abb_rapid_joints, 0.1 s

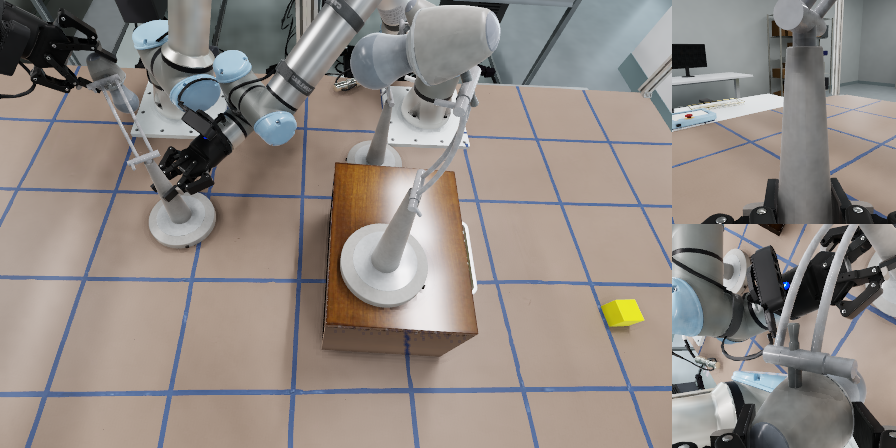R joints 37 -109 110 -49 -77 -90, 249 -386 317, -22 65 -73, 44 -61 -66, 67. L joints -145 -125 -97 -146 -105 178, 404 -300 140, 77 -63 -14, -63 -77 -1, 35. Camera 869 26 825, -50 6 -87, 1 100 7
T_ROB_R: MoveAbsJ [37.3,-108.9,109.6,-48.9,-76.7,-90.0], vmax, fine, tool0;
T_ROB_R: g_MoveTo 66.9;
T_ROB_L: MoveAbsJ [-144.5,-124.6,-96.8,-146.5,-104.8,178.1], vmax, fine, tool0;
T_ROB_L: g_MoveTo 35.3;

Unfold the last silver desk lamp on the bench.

T_ROB_R: MoveAbsJ [41.1,-107.5,105.5,-47.3,-77.1,-82.3], vmax, fine, tool0;
T_ROB_R: g_MoveTo 26.6;
T_ROB_L: g_MoveTo 0.4;
